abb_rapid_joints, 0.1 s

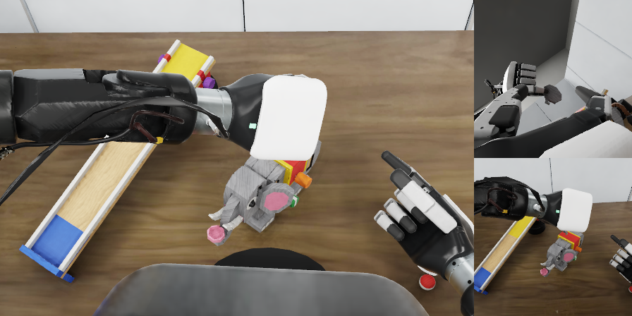R joints -4 -39 30 -31 92 4 -36, 402 -165 164, 55 59 59, 75 -3 -66, 68, tips -5 95 187, -5 182 181, -14 122 115, -33 124 111, -52 127 109. L joints -80 42 -84 -17 45 -8 -10, 437 -10 223, 59 4 -81, -17 -97 -17, 9, tips 9 129 175, 7 157 173, 17 123 114, 36 124 110, 55 127 108. Camera -5 -6 864, 52 5 -85, 0 -100 -6
T_ROB_R: MoveAbsJ [-3.7,-38.9,30.1,-31.0,92.4,4.2,-35.6], vmax, fine, tool0;
T_ROB_R: g_MoveTo 67.7;
T_ROB_R: Set_thumb [-5.4,95.2,187.2];
T_ROB_R: Set_index [-4.6,181.6,181.5];
T_ROB_R: Set_middle [-14.1,122.2,114.7];
T_ROB_R: Set_ring [-33.3,124.1,111.3];
T_ROB_R: Set_little [-52.2,127.4,108.8];
T_ROB_L: MoveAbsJ [-80.2,42.2,-83.9,-16.7,45.4,-8.3,-10.5], vmax, fine, tool0;
T_ROB_L: g_MoveTo 8.7;
T_ROB_L: Set_thumb [9.1,129.4,175.0];
T_ROB_L: Set_index [7.0,156.8,172.7];
T_ROB_L: Set_middle [17.2,123.4,114.3];
T_ROB_L: Set_ring [35.6,123.9,110.3];
T_ROB_L: Set_little [54.9,127.1,107.5];

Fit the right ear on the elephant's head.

T_ROB_R: g_MoveTo 75.9;
T_ROB_R: Set_thumb [-5.5,96.0,187.2];
T_ROB_R: Set_index [-4.6,181.0,181.4];
T_ROB_L: MoveAbsJ [-80.8,43.5,-84.4,-14.5,36.6,-7.8,-12.9], vmax, fine, tool0;
T_ROB_L: g_MoveTo 0.0;
T_ROB_L: Set_thumb [9.1,129.0,175.2];
T_ROB_L: Set_index [7.0,156.9,172.7];
T_ROB_L: Set_middle [17.1,123.4,114.3];
